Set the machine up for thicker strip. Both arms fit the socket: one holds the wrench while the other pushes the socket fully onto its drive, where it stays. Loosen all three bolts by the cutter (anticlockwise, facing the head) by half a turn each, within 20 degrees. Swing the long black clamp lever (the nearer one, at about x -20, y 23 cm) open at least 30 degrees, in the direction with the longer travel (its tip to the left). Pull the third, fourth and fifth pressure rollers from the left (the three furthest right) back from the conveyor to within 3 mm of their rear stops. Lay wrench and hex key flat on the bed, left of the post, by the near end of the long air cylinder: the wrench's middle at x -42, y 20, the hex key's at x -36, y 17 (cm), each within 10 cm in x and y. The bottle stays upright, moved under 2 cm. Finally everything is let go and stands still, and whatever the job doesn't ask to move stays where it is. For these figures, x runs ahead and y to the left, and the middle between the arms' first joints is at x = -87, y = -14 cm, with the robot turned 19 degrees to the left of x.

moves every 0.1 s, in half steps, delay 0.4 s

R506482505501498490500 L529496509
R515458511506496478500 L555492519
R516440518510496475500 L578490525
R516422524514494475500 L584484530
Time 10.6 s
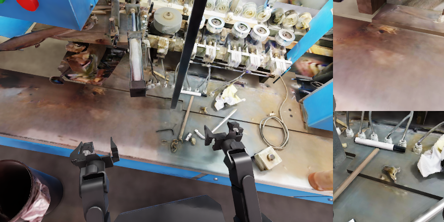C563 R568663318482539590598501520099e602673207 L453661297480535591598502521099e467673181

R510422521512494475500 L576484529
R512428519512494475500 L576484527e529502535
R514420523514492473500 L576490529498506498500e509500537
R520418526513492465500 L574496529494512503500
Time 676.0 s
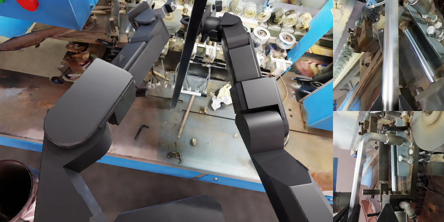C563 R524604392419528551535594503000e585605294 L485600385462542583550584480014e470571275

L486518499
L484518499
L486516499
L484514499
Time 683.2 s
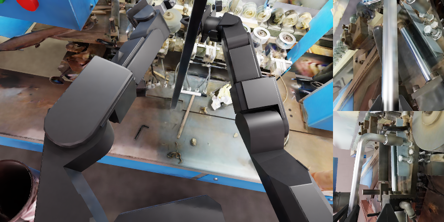C563 R524604392419528551535594503000e585605294 L485600385463547580555581478013e471570275

L482518498
L482518500
L478518500
L480518500
L480516500
L480516500
L480516500
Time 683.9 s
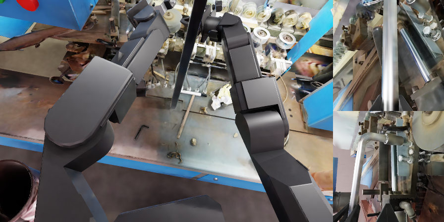C563 R524604392419528551535594503000e585605294 L485600385464546581555581478013e471570275

L478516500
L480514498
L482508498
L488508499
L496508500
L502508498
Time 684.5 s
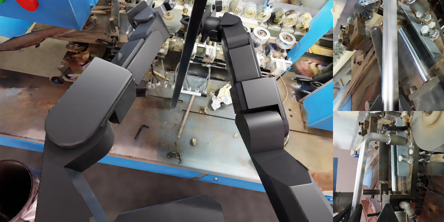C563 R524604392419528551535594503000e585605294 L485601385464547581555580478013e470571275

L502506498
L502502500
hold
hold
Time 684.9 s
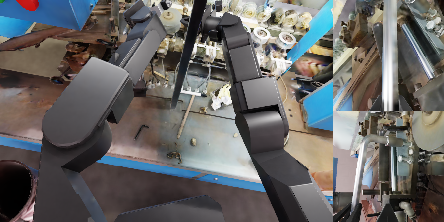C563 R524604392419528551535594503000e585605294 L482601385463547580555580479013e469571275

hold
L500502500
L498502502498502498490
L496502502498502496490
L492502501
L490502499499502494490
L488502499499502494490
L488502501499502494490
L488502501
L490504501
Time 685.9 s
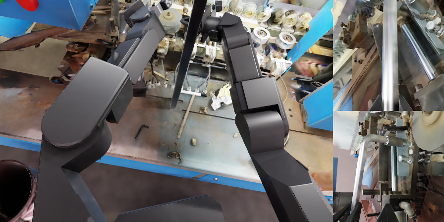C563 R524604392419528551535594503000e585605294 L482601386464547581555580478013e469571275

L494502499
L494502499
L494500499
L494500499
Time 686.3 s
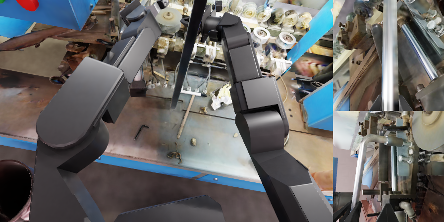C563 R524604392419528551535594503000e585605294 L481601386467548581557579477013e468571275

L494502499
L496502500
L496500500
L496500500
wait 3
L500492500
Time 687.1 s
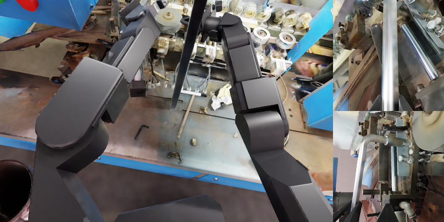C563 R524604392419528551535594503000e585605294 L481602386467549581557578476013e467571275

L500492500
L508494499500498498490
L514496497502494498490
L520498496502490496490
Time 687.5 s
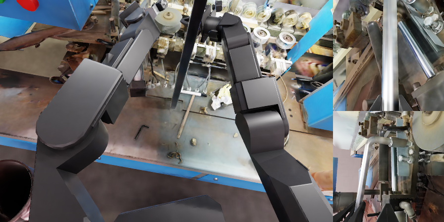C563 R524604392419528551535594503000e585605294 L480604386467550580558578475013e467571275

L527504494503488494490
L522504496503488494490
L525506494503486488490
L523508494503482484490
L520508496501486486490
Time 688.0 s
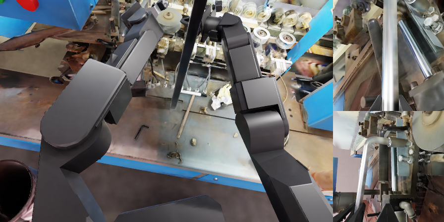C563 R524604392419528551535594503000e585605294 L481603385464550579561577479013e469572275

L520508496501484484490
L520510496502482478490
L518508498502486482490
L516506499500488482490
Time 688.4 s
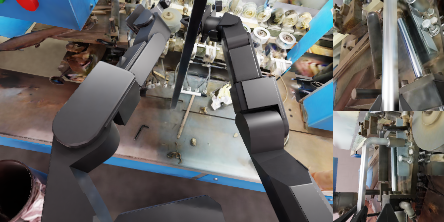C563 R524604392419528551535594503000e585605294 L484604384459551576568572488013e472574276

L518508498500484478490
L518506498500488482490
L514504499499492488490
L512502501501498494490
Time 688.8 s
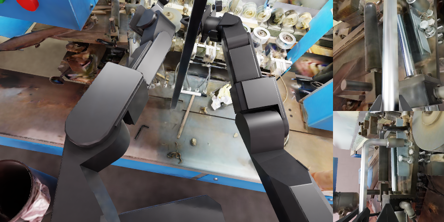C563 R524604392419528551535594503000e585605294 L486605383458556571578563497013e477574277

L512500501
L512500501
L514498499
L512500499
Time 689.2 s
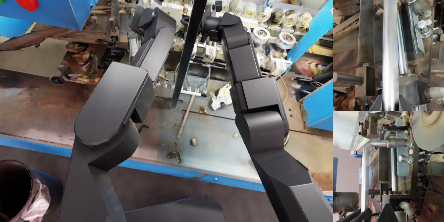C563 R524604392419528551535594503000e585605294 L486606383459561568584554503013e480574277

L512500501
L508500501
L510500499
L510500499
L508500501
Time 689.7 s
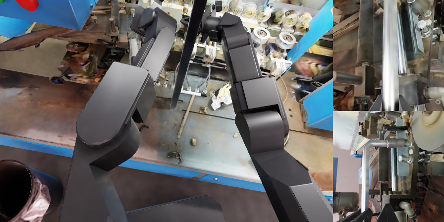C563 R524604392419528551535594503000e585605294 L487606383459561568584553504013e480574277

L508500501
L508500501
L506500501
L506500501
L506500501
L506500501
L502498500
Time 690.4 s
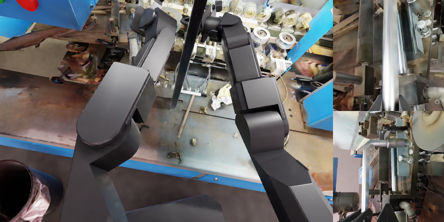C563 R524604392419528551535594503000e585605294 L487606383459561568585553504013e481575277

L498498502500504502490
L496496502500506502490
L492496501500506504490
L490494501500508504490
L488494501500506504490
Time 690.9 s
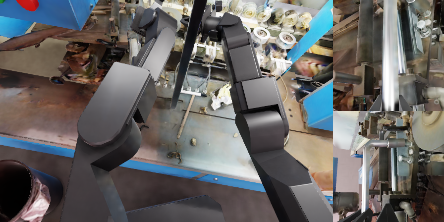C563 R524604392419528551535594503000e585605294 L487606383459561568584553504013e481575277

L488492503500506504490
L490490503500506504490
L490484503499504506490
L492478503499500506490
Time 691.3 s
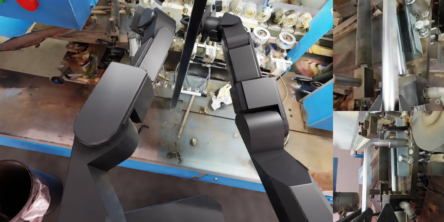C563 R524604392419528551535594503000e585605294 L487606383460561569584554501013e479574277

L494474503499500508490
L498470502499498508490
L496466504501498508490
L498464504501498508490
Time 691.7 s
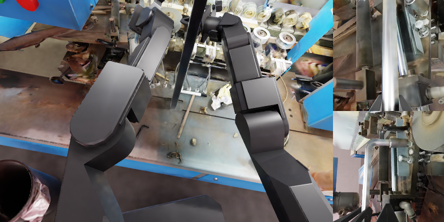C563 R524604392419528551535594503000e585605294 L486606383462561569583556497013e478574277

L496464504499498508490
L496464504499498508490
L496470502501498506490
L494476501
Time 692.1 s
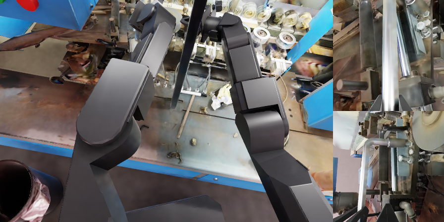C563 R524604392419528551535594503000e585605294 L486604384460561568581559496013e482572277

L492484501
L492486501
L492486501
L490486501
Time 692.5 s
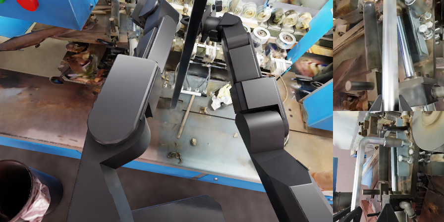C563 R524604392419528551535594503000e585605294 L487601384458561567579561495013e487569276

L488486503
L488488501
L486490501
L488496501
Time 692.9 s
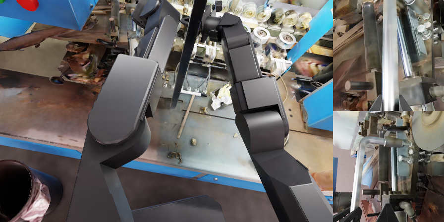C563 R524604392419528551535594503000e585605294 L488601384458561567579561494013e487569276

L490500501
L490500501
L492500499
L492500499
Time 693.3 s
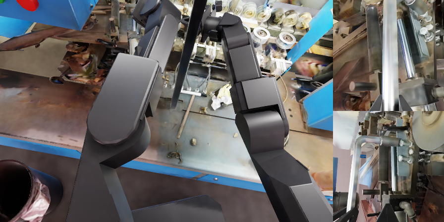C563 R524604392419528551535594503000e585605294 L488599384457560568578562495013e487569276

L494500499
hold
hold
hold
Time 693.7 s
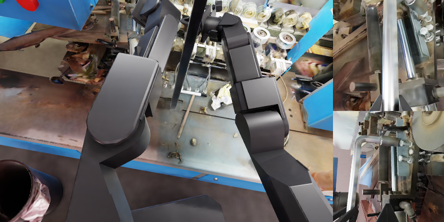C563 R524604392419528551535594503000e585605294 L487599384457560568578562495013e487568276

hold
hold
hold
hold
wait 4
